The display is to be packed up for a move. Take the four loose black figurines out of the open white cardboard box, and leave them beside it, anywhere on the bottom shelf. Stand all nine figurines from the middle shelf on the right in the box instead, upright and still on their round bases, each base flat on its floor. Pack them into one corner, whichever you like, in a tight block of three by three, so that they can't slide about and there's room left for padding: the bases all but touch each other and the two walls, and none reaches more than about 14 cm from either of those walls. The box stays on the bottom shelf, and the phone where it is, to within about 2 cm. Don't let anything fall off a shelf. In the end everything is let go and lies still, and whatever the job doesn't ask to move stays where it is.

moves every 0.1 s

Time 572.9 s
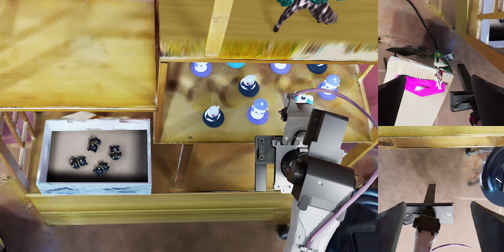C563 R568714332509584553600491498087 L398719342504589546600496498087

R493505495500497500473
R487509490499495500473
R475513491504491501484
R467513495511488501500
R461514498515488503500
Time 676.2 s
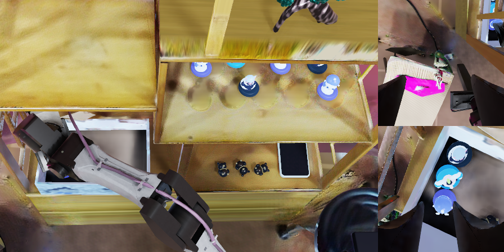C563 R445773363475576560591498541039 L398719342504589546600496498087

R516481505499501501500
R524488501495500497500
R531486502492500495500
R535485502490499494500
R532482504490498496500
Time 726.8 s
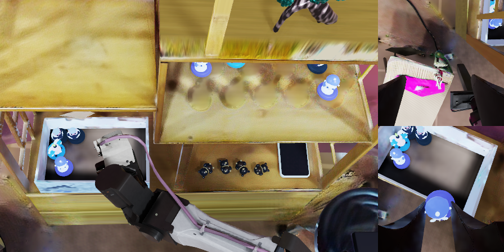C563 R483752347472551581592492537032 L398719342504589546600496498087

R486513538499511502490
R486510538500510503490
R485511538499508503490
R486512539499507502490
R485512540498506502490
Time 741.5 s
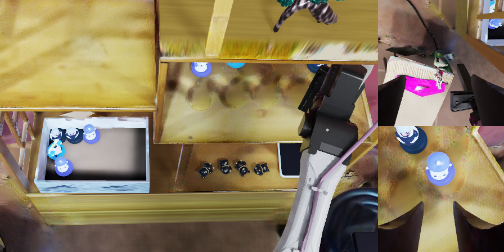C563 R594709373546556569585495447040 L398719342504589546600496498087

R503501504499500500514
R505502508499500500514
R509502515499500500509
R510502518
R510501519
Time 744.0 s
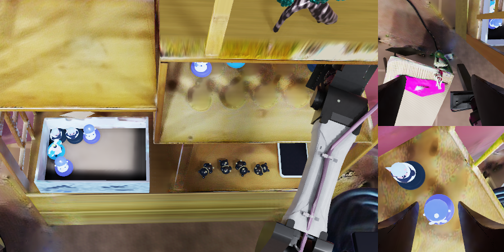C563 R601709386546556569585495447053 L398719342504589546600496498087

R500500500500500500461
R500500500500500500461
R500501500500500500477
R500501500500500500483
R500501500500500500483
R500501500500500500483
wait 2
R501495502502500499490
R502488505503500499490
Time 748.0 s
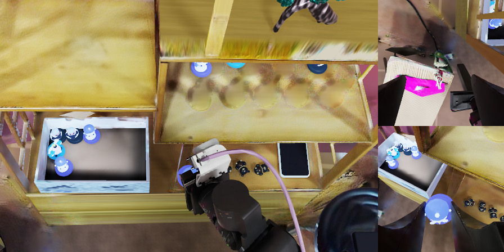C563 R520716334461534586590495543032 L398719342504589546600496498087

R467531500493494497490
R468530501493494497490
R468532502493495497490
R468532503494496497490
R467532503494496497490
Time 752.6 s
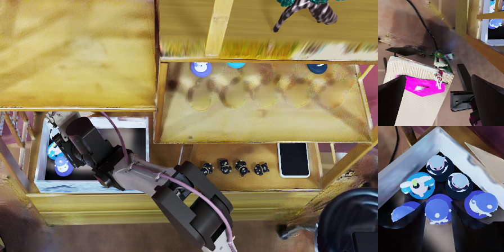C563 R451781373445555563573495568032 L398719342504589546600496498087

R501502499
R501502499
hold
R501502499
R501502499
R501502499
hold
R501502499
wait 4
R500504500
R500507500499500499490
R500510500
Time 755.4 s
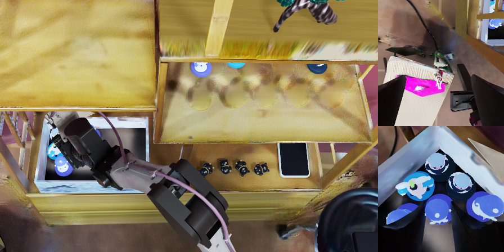C563 R450785373446556562573495568032 L398719342504589546600496498087

R498499501
hold
hold
hold
R500499500501500500514
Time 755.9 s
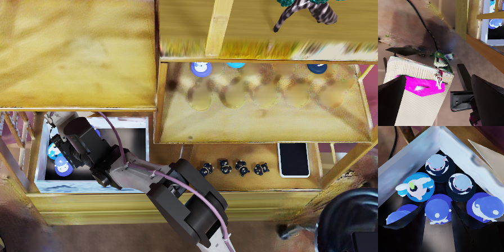C563 R450785374446556562573495568033 L398719342504589546600496498087

R500500500501500500507
R500500500500500500505
R499497501
R499496501
R499496501
R499496501
R503489497502500502500
R507482493502500502500
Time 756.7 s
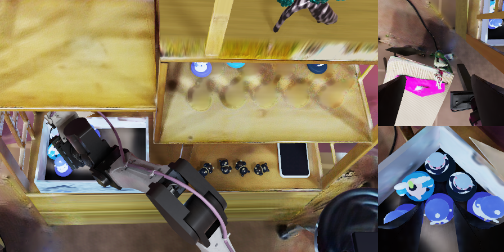C563 R451786373446557562573495568039 L398719342504589546600496498087

R508463491505500506500
R507442492508500509500
R504437490509500510500
R504444487508500509500
R513456477504503505500
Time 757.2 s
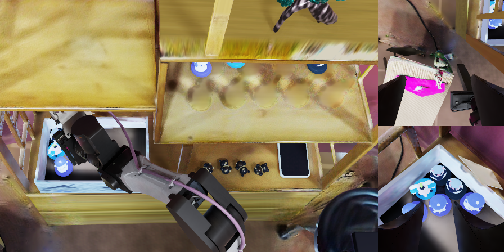C563 R453769371441547566573496568039 L398719342504589546600496498087

R518462468502506503500
R526458461501511503500
R534452461501516504500
R542452463501518504500
R546453465501519504500
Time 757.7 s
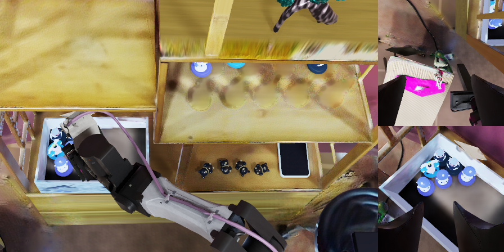C563 R464752356449547572580496559039 L398719342504589546600496498087

R548457467502518504500
R549460468502516505500
R552462471503513506500
R553464472504511506500
R553464474505508506500
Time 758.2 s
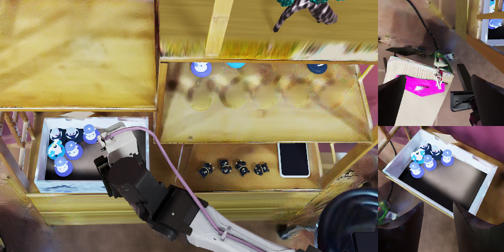C563 R485735344458543580588498547039 L398719342504589546600496498087

R552464475506505505500
R554467481506507505500
R555471487506509504500
R553479494506512502500
R550484500505514500500
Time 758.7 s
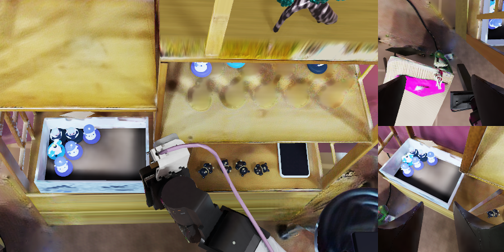C563 R505720337462534586592501540039 L398719342504589546600496498087

R547486503505515499500
R546483506506516500500
R546477508508517502500
R545474508508517502500
R545475509508518502500
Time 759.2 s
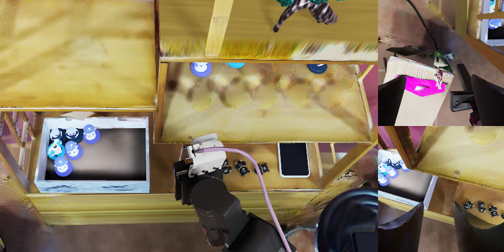C563 R522715340480529594598499521039 L398719342504589546600496498087

R546477509507518501500
R547480511506519500500
R547480511506519500500
R544481510506518499500
R543483511504516499500
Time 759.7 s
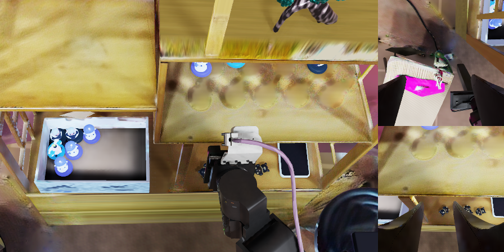C563 R540708345505523597600499495039 L398719342504589546600496498087

R543483513503515499500
R539486517501512500500
R533490520499508500500
R527492520498505500500
R524492522497503501500
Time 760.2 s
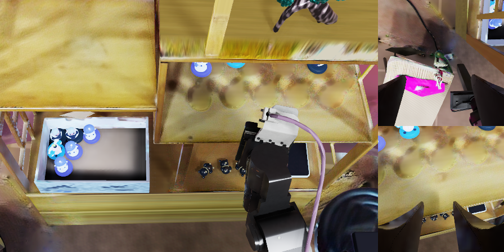C563 R559704353527525593596497473039 L398719342504589546600496498087

R524492524497502502500
R524493525496501502500
R523496526495500502500
R522498528493500503500
R518498522494499503500
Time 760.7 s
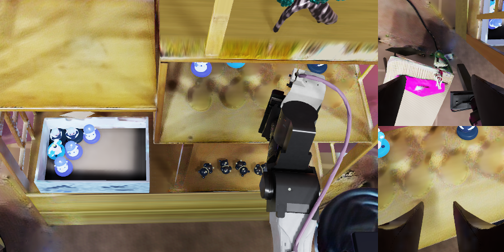C563 R572705366533536587594496466039 L398719342504589546600496498087

R518498524494499503500
R520498525494500503500
R521499526494500503500
R520503524492500503500
R519502522492500503500
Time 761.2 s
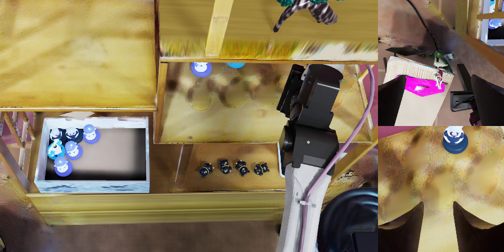C563 R581707377534549580593495463039 L398719342504589546600496498087

R512499516496499502500
R510500514496499502500
R509500511495499502500
R511500513496500502500
R510503512496500502500
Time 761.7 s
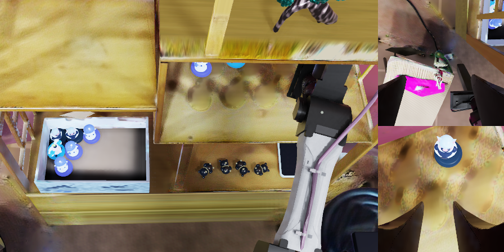C563 R587709383534557575593495463039 L398719342504589546600496498087

R508502509496500502500
R506499507497499501500
R506499506498499501500
R505499506
R505500506498500501500
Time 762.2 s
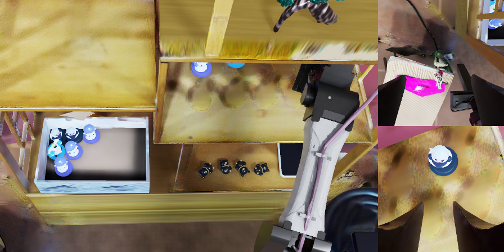C563 R589710387533561572593494463039 L398719342504589546600496498087

R505501505
R504500504
R502500501
R500498500
R500497500
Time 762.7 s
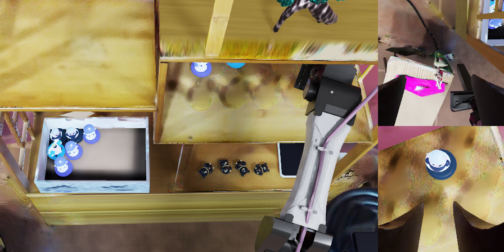C563 R591711388533562571592494462039 L398719342504589546600496498087

R500498500
hold
hold
hold
R502500506499500500517
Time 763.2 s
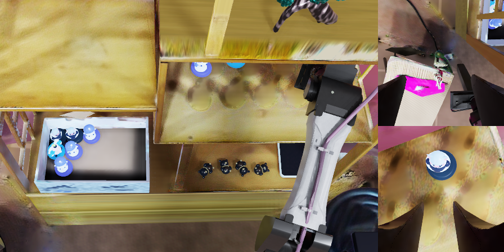C563 R591710388532562571593494463043 L398719342504589546600496498087

R504500513500500500517
R507501521500500500510
R507503523
R507503521
R506502517
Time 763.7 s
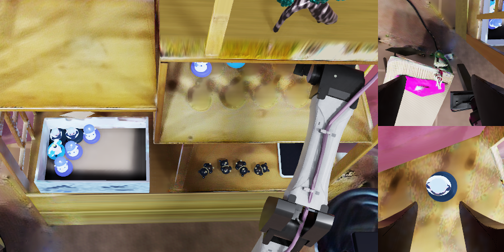C563 R593711396532562571593494463056 L398719342504589546600496498087

R504500514
R504499511
R503500510
R503501509
R503502509
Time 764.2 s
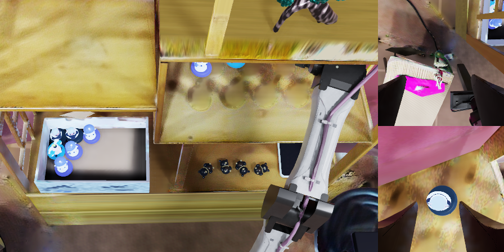C563 R594710401532562571593494463056 L398719342504589546600496498087

R503503508
R502502506
R501502504
R501501502
hold
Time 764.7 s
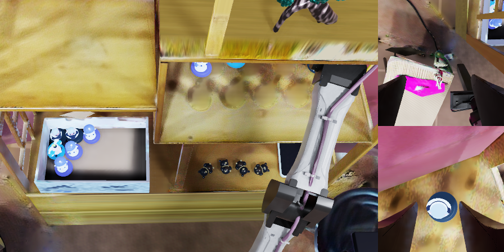C563 R595711403532562571593494463056 L398719342504589546600496498087

hold
hold
hold
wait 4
R500500500500500500460
R500500500500500500460
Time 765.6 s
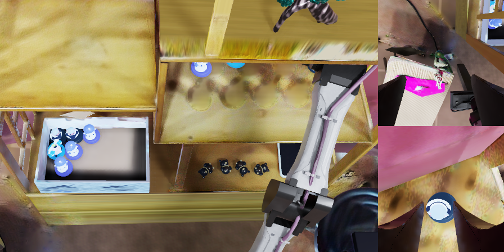C563 R595711403532562571593494463035 L398719342504589546600496498087

R500500500500500500475
R500500500500500500483
R500500500500500500483
R500500500500500500483
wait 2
R500497502
R501494504502500499490
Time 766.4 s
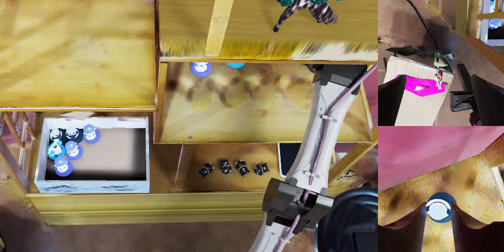C563 R595711403532563571593494463032 L398719342504589546600496498087

R501491505
R501489503
R495495488498500501490
R490504474495500502490
R490506472494500502490
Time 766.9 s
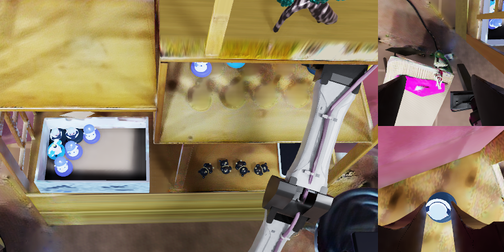C563 R594711401532565569593494463032 L398719342504589546600496498087

R485497466499499500490
R481497464502498499490
R473494459507497498490
R469490460512496496490
R468488467514495496490
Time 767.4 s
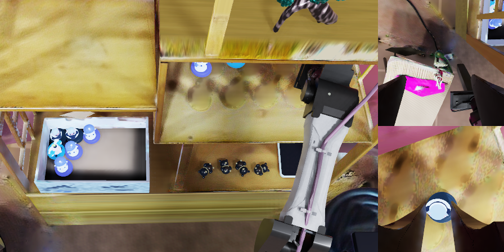C563 R588710388532558575593495465032 L398719342504589546600496498087

R466486467515494496490
R466488467515494496490
R467491469513494497490
R467491469513494497490
R467492469513494497490
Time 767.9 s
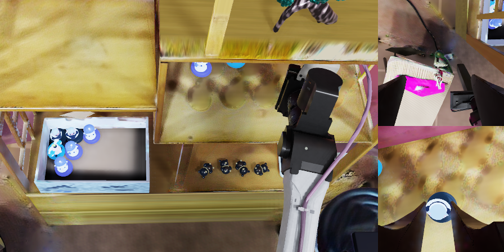C563 R576704376526539588596497473032 L398719342504589546600496498087

R466494468513494497490
R466494467512493498490
R467495467511493499490
R468497468510494499490
R468499470509493500490
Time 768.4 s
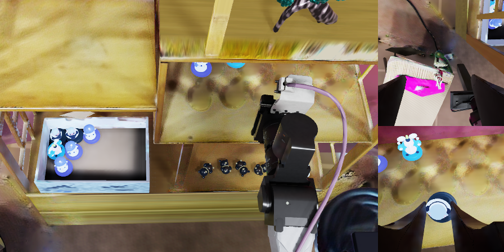C563 R560700364514523596599498486032 L398719342504589546600496498087

R469501470508493500490
R470501471507493501490
R470503472504492501490
R470504473502492502490
R470508473500491502490
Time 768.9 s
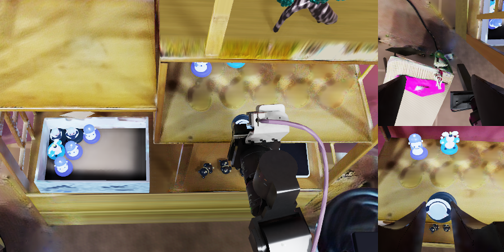C563 R545697352497515599600498504032 L398719342504589546600496498087

R469513474497491501490
R470515474494490500490
R472514477493491500490
R473515479492491500490
R472513481492491500490
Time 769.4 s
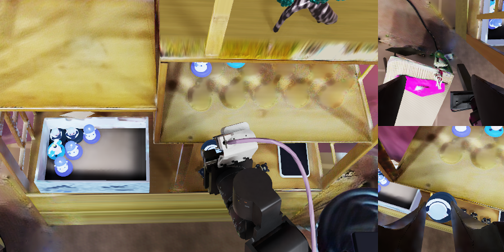C563 R531704341477525594597496525032 L398719342504589546600496498087

R479510486493493500490
R478512488493494500490
R475516488493493499490
R471519487492492499490
R471523490493494499490
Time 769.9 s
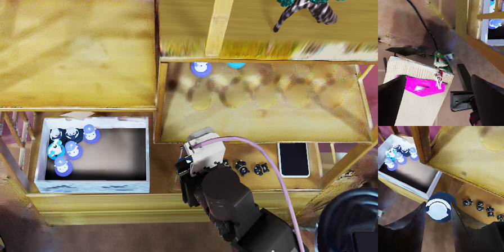C563 R518712336465538586591494540032 L398719342504589546600496498087

R472527493494496498490
R473532495494497498490
R474537499495500498490
R474539502496501498490
R475540504497502498490
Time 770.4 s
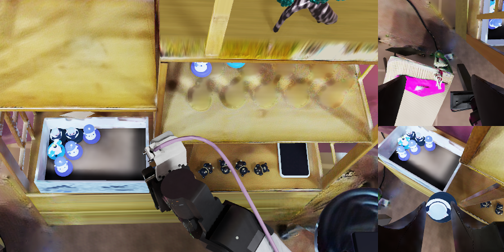C563 R504724335460545580588493547032 L398719342504589546600496498087

R484532503498503498490
R485530506499504499490
R483531509501506501490
R480538511501506500490
R481541513500507499490
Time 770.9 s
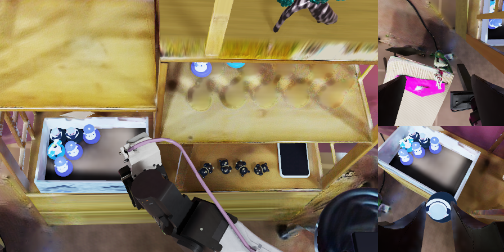C563 R494735340462545581589494545032 L398719342504589546600496498087

R482538516500508499490
R482536517500508500490
R489529511500507500490
R489528512499507499490
R486527516499508500490
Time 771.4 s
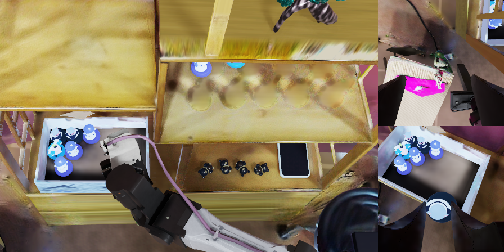C563 R485746347468545583592493540032 L398719342504589546600496498087

R482529521499509500490
R486518517500508501490
R485509521500509503490
R482506526500510505490
R479510532500511505490
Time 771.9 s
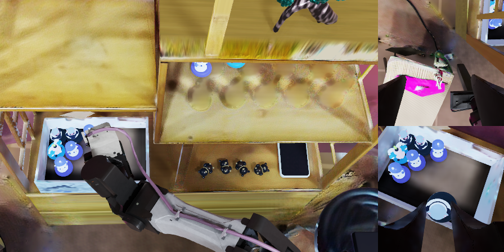C563 R476758355474549583594492534032 L398719342504589546600496498087

R486510524500509503490
R487510525498509503490
R485508529497510503490
R483512534496511503490
R487512524496509503490
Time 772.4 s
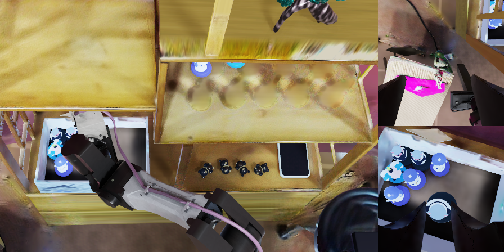C563 R469765366483554582596493525032 L398719342504589546600496498087

R490515519495508502490
R490517518494508501490
R492511514496506502490
R495516509497505502490
R496516505499504503490
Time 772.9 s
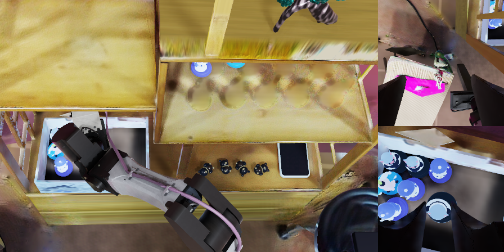C563 R466773371489560579598492520032 L398719342504589546600496498087

R495517505499504503490
R496516505499503502490
R497513504500503502490
R496507505501503503490
R496505505501503503490
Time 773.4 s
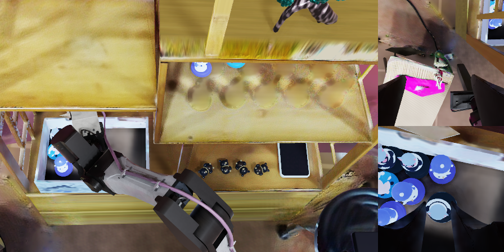C563 R466780372490562578598492519032 L398719342504589546600496498087

R497505504500503503490
R496506505500503503490
R496505505501503503490
R496503504501503503490
R498500503501502503490
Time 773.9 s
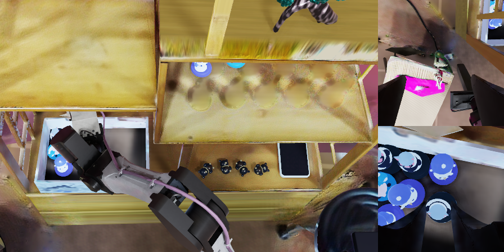C563 R465783373491563577598492518032 L398719342504589546600496498087

R498498503501502503490
R498497503501502503490
R498497503501502502490
R498497502502502502490
R499497502502502502490
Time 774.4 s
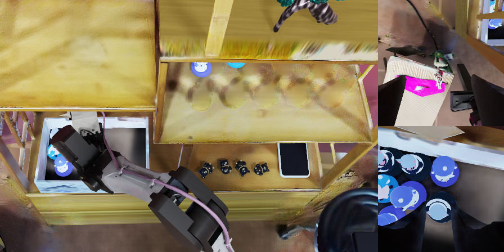C563 R464783373490562578598494518032 L398719342504589546600496498087

hold
hold
hold
hold
hold
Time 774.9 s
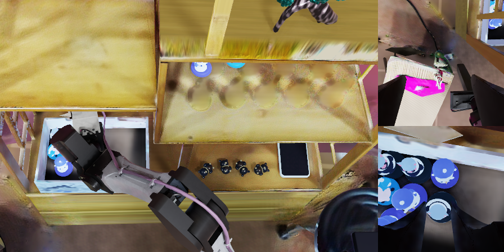C563 R464782374490561578599495516032 L398719342504589546600496498087

R501501499
R501502499
R501502499
R501502499
R501502499
R501502499
R501502499
R501502499
R501502499
R501502499
R501502499
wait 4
R500505500499500499490
R500508500
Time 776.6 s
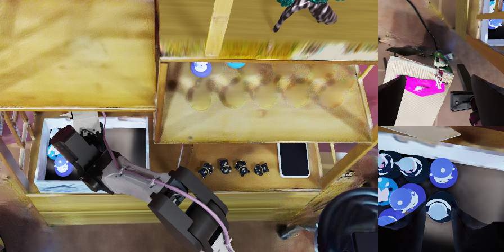C563 R465783374491561578599494516032 L398719342504589546600496498087

R499511500498500498490
R499512500
R499510500
R498504502
R497502502
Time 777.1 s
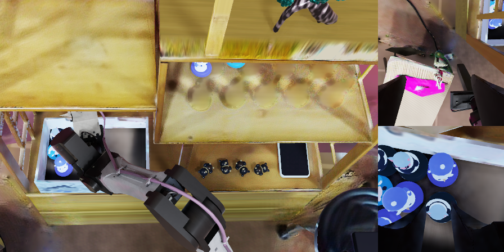C563 R465786374492563578598492516032 L398719342504589546600496498087

R495501503
R494500505
R494500505
R494500504
R494500503
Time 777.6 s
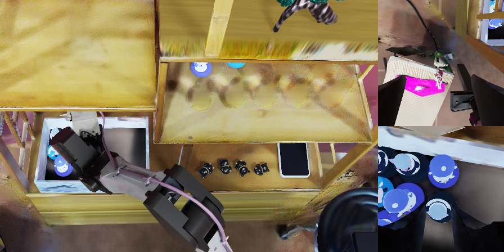C563 R464786374492562578598492516032 L398719342504589546600496498087

R495500503
R496500502
R498500500
hold
hold
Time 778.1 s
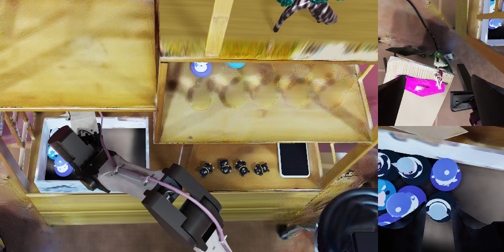C563 R464786375492562578598492516032 L398719342504589546600496498087

hold
R499500500500500501514
R499500500500500501507
R499500500500500500505
R499498500
